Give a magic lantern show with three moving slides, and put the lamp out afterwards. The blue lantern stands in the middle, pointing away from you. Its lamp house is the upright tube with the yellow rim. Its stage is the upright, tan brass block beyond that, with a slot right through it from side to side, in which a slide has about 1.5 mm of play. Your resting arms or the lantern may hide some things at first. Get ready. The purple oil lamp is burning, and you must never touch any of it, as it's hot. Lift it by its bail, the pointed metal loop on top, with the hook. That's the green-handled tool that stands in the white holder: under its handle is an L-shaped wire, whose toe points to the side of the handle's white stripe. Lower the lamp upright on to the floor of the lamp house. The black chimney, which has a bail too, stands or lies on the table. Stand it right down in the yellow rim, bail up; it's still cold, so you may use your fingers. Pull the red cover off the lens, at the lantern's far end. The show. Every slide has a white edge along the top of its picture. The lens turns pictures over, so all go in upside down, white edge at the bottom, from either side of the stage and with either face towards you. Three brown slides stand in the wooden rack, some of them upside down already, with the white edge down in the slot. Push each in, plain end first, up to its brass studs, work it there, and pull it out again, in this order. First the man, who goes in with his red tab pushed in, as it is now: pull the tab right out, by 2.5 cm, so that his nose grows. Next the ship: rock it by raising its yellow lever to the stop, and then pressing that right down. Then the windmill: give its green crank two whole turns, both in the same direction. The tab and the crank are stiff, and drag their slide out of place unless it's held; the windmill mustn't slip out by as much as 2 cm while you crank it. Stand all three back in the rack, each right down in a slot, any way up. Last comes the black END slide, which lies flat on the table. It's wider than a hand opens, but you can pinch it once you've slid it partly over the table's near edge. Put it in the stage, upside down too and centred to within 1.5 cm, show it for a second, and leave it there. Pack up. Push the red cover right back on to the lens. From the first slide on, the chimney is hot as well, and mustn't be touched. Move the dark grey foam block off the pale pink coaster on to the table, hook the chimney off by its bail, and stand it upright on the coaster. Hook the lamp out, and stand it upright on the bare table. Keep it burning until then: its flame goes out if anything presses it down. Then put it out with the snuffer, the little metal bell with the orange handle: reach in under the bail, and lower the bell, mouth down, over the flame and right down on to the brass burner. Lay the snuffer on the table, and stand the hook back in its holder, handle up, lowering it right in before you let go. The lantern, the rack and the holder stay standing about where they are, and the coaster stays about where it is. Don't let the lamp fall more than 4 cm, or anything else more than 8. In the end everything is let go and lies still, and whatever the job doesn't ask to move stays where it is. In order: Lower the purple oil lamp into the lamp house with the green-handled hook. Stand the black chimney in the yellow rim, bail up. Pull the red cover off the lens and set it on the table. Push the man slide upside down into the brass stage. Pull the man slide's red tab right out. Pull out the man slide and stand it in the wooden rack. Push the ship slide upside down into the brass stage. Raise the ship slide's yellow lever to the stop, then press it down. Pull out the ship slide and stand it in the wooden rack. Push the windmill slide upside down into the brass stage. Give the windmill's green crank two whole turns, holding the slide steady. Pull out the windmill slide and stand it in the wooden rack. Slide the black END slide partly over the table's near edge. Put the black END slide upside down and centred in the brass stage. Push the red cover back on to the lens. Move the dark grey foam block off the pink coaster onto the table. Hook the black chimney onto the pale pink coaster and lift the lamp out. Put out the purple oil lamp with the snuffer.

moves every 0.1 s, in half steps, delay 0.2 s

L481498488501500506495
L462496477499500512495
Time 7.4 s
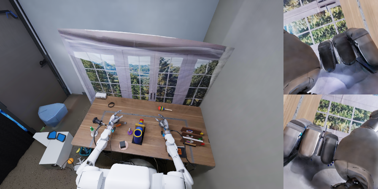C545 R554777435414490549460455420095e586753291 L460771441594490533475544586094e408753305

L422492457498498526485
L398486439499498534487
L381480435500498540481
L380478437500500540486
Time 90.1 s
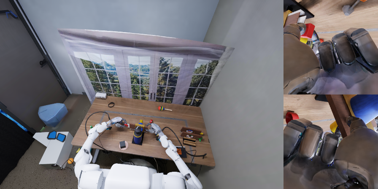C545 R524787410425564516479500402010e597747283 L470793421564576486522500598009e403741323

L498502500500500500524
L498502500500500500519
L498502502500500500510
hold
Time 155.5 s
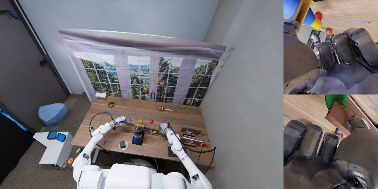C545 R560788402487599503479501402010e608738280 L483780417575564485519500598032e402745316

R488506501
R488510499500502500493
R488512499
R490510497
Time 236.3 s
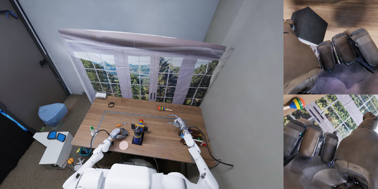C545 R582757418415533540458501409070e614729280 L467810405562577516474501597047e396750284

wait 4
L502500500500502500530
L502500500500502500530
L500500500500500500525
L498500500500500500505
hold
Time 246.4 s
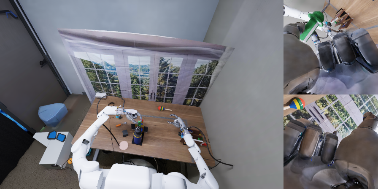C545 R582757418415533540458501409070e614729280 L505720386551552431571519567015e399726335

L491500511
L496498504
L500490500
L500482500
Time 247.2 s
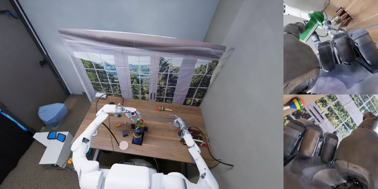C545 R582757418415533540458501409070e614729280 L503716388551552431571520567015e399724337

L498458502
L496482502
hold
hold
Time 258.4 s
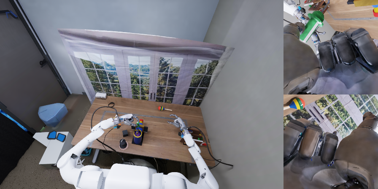C545 R582757418415533540458501409070e614729280 L502729389576552461534519592015e384729312

L500456500
L500482500
hold
hold
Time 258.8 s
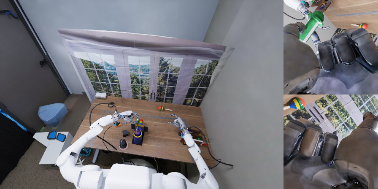C545 R582757418415533540458501409070e614729280 L502719389576553462534518592015e384726315

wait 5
L473492511500494502490
L446484521500490504490
L442484525500488504490
L440496526500488502490
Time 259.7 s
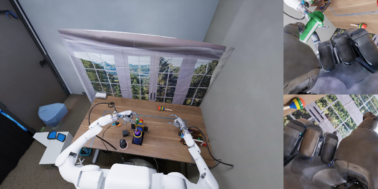C545 R582757418415533540458501409070e614729280 L499718390576553463532519593015e382724314

L432506524498486502490
L432512524498486502490
L434522522500484502490
L433532518500484502490
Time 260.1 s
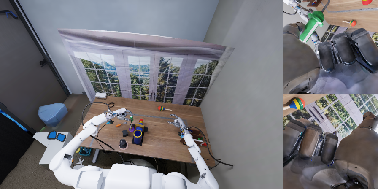C545 R582757418415533540458501409070e614729280 L487717394578555469524520595015e378721308

L437538516498484502490
L441544515498486502490
L441550513500486500490
L443552513500486500490
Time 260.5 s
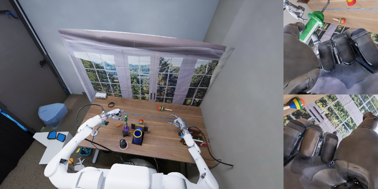C545 R582757418415533540458501409070e614729280 L475722398580556477514520597015e376720300

L447556509498484498490
L447556509498484498490
L450556507498486498490
L450556507500486500490
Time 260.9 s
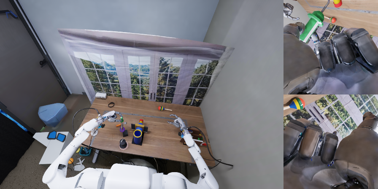C545 R582757418415533540458501409070e614729280 L465731400581556485505519598015e376724292

L448560507500484500490
L450558507500484498490
L450558505500484496490
L450556505500484498490
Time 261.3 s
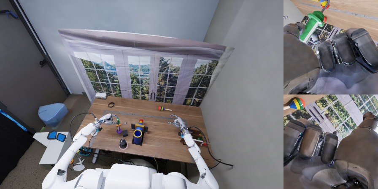C545 R582757418415533540458501409070e614729280 L456742402583556493495519598015e377728284

L452552504500486498490
L468534501500490498490
L474528502500490498490
L474524502500492498490
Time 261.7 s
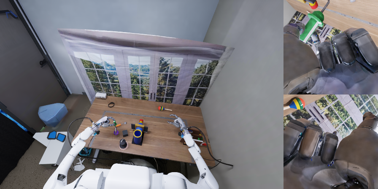C545 R582757418415533540458501409070e614729280 L447751403584555501486518597015e379731279

L474524502500492498490
L478522502500492500490
L484518501
L486514501500496500490
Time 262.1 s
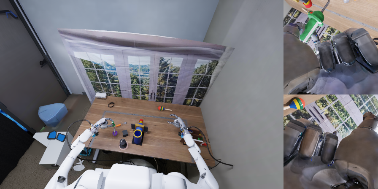C545 R582757418415533540458501409070e614729280 L443755403584554506481519597015e380733276

L486512501502496498490
L486514499500494498490
L486516499
L490512499
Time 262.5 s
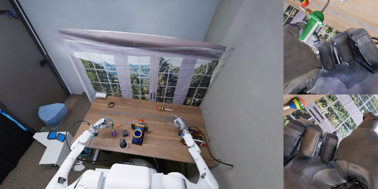C545 R582757418415533540458501409070e614729280 L440757404584553508479518596015e380733275

L494506501
L498504500
hold
hold
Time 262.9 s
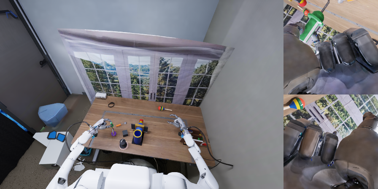C545 R582757418415533540458501409070e614729280 L439759404584553509478519596015e381734274

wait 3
L498514500502500500490
L498526500
L500530500
L502526500
L500522502
L500522502
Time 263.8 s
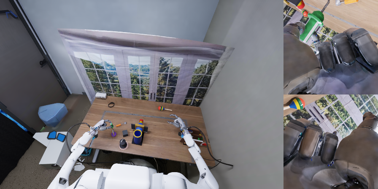C545 R582757418415533540458501409070e614729280 L438764404584553510478518596015e382735275

L500516502
L500512500
L504506502
L508502501
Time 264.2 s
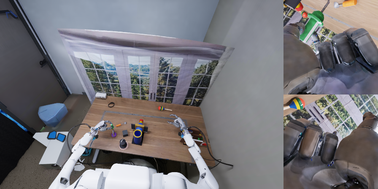C545 R582757418415533540458501409070e614729280 L439767404584553510478518596015e383737275

L514500503
L516500503
L516500503
L514500503
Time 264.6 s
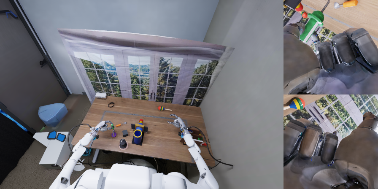C545 R582757418415533540458501409070e614729280 L440768404584553510477518596015e383737276

L516500503
L516500503
L512500501
L506500499
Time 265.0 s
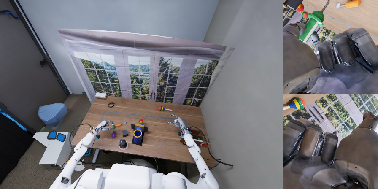C545 R582757418415533540458501409070e614729280 L443768405584553510477518596015e383738276

hold
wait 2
L500482500
L500462500
L496440500502500502490
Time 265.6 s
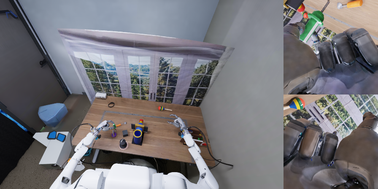C545 R582757418415533540458501409070e614729280 L444767405584553510477518596015e383738276

L494432499
L464446497502496502490
L434464498502492500490
L396482504500488500490
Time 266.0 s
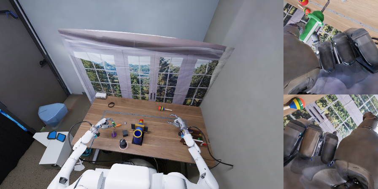C545 R582757418415533540458501409070e614729280 L443756405584553511477517596015e381735275

L372488506502486498490
L360500511502482498490
L361512513500482500490
L365522515498482500490
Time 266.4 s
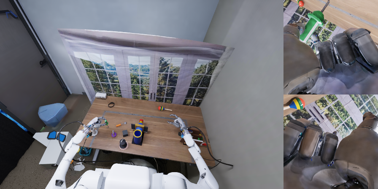C545 R582757418415533540458501409070e614729280 L423752406583553518470516594015e380733272

L365526517498482500490
L377528513498484500490
L386528509498486500490
L420518505500490500490
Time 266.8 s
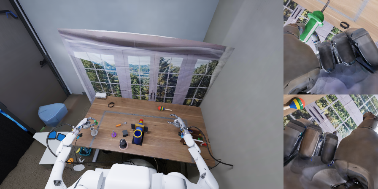C545 R582757418415533540458501409070e614729280 L397757408580553527459517590015e380733273

L448512505500492500490
L480504502
L494500501
hold
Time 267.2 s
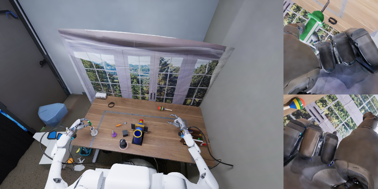C545 R582757418415533540458501409070e614729280 L383761409578553532453517586015e380733276

hold
L500504500
L500510500
L500512500500502500490
L500514500
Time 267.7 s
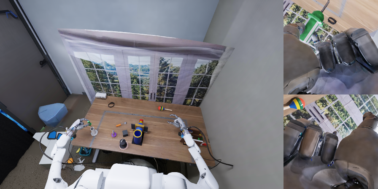C545 R582757418415533540458501409070e614729280 L383762409578553532453517586015e380734276

L500516502
L500514502
L500514500
L500514500
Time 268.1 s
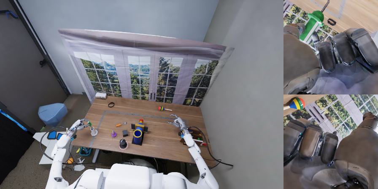C545 R582757418415533540458501409070e614729280 L383764409578553531454517587015e381734277

L500512500
L500506500
hold
hold
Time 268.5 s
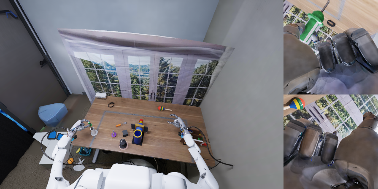C545 R582757418415533540458501409070e614729280 L383766409579553531454517587015e381735278

hold
L498528500
L498552500
L500544500
L500536502
L500532502
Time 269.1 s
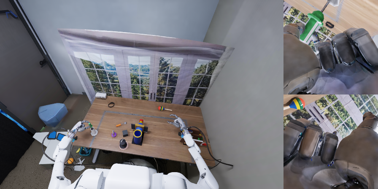C545 R582757418415533540458501409070e614729280 L383772409578554531454517587015e383737280

L500538502
L500528502
L500522502
L500518502
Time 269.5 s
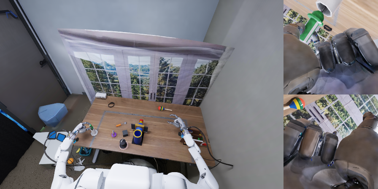C545 R582757418415533540458501409070e614729280 L383779409578554531454517587015e385739283

L500516500
L500510500
L500510500
L500512502
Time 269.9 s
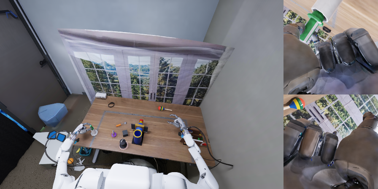C545 R582757418415533540458501409070e614729280 L383782409579553531454517587015e386740285

L500516502
L500514500
L500506500
hold
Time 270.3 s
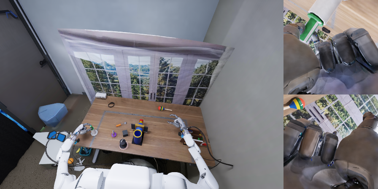C545 R582757418415533540458501409070e614729280 L383785409578553532454517587015e386741287

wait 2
L502502498500500500514
L502502498500500500507
L500502500500500500505
hold
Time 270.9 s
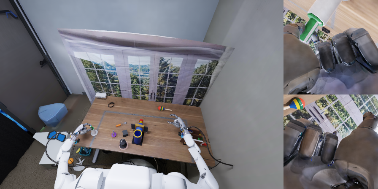C545 R582757418415533540458501409070e614729280 L383785409579553532453517587017e387741287

hold
hold
L502498500500500500520
L500498500500500500520
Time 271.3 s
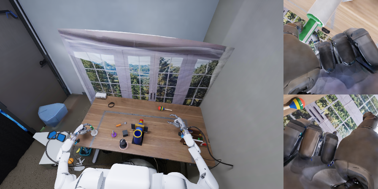C545 R582757418415533540458501409070e614729280 L382785409578553532453517587019e387741287

L498500500500500500510
hold
hold
hold
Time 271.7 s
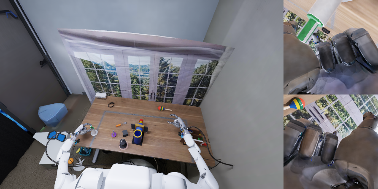C545 R582757418415533540458501409070e614729280 L382785409578553532453517587036e387741287

L487490493
L471478487
L457464490498500504500
L455456494497500506500
L482446522493504515500
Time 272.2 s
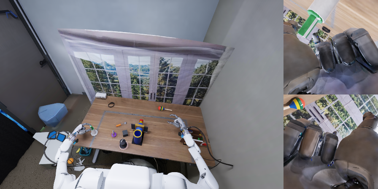C545 R582757418415533540458501409070e614729280 L380782408579553531454517587036e385739287

L508444543488508523500
L545446570487512531500
L564456584483514538500
L589480590484514540500
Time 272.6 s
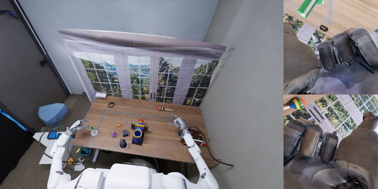C545 R582757418415533540458501409070e614729280 L378773414573564525454518587036e380732288

L601494591486514541500
L614518580488512541500
L617526572490512543500
L624538557490512541500
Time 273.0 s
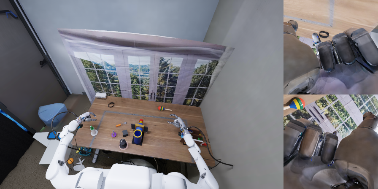C545 R582757418415533540458501409070e614729280 L393772430553584511456516588036e378725299

L627544548490510541500
L632554532490510541500
L634558518490510541500
L635562500490508541500
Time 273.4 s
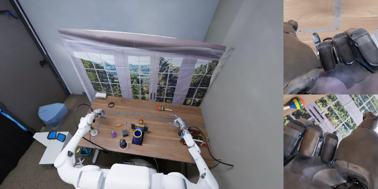C545 R582757418415533540458501409070e614729280 L414782440524597501457510590036e383726314

L633566486490506541500
L624566468489506537500
L611562460491506535500
L575544469494504525500
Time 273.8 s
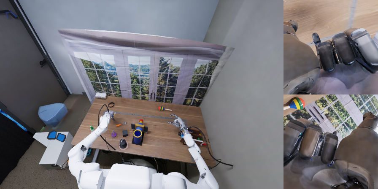C545 R582757418415533540458501409070e614729280 L436794440493600493457503590036e396732327

L552530477495504514500
L519512492497500508500
L508504499
hold
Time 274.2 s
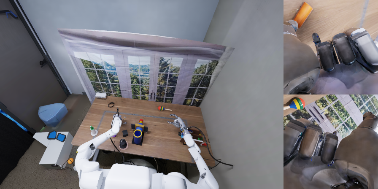C545 R582757418415533540458501409070e614729280 L449802434477597490459500591036e406735333

hold
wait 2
L494526497
L489550493502496500500
L486566483
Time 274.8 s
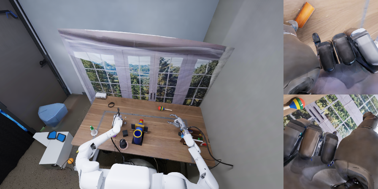C545 R582757418415533540458501409070e614729280 L449803434476597490459500591036e408736333

L488562483
L493536491498500500462
L497516494498500500462
L502504498498500500486
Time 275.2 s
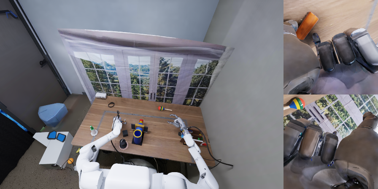C545 R582757418415533540458501409070e614729280 L447812433476597490457499590026e409739331

L502502498498500500486
L502504498498500500486
L502480498
L502458498
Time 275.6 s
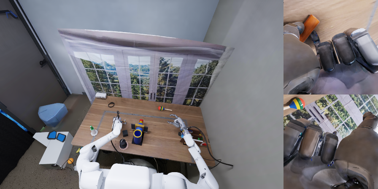C545 R582757418415533540458501409070e614729280 L447813433476597489457499590017e409739331

L498438504
L495434509
L497456508
L497478508
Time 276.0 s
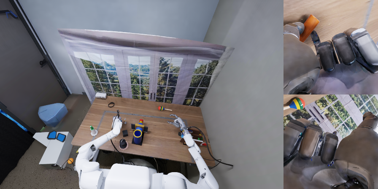C545 R582757418415533540458501409070e614729280 L447806431476596488458501591017e407737332

L496494504
L496496502
L496496502
L496496502
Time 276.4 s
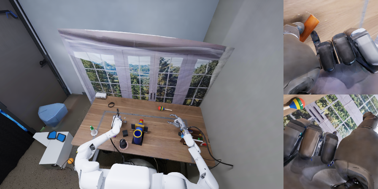C545 R582757418415533540458501409070e614729280 L447803432476596488458500591017e406735332

L498496502
hold
hold
hold
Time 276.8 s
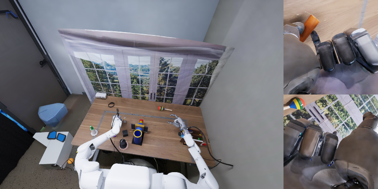C545 R582757418415533540458501409070e614729280 L447802432476596489457500590017e405735332

hold
L487484491501498494490
L474466484501496490490
L445440467500492482490
L429420454500490476490
L405414449504488476490
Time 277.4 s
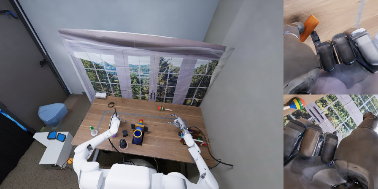C545 R582757418415533540458501409070e614729280 L444797430482598488456502590017e400733329

L399418449506490475490
L386446442504494482490
L378464443505498487490
L386502440504506498490
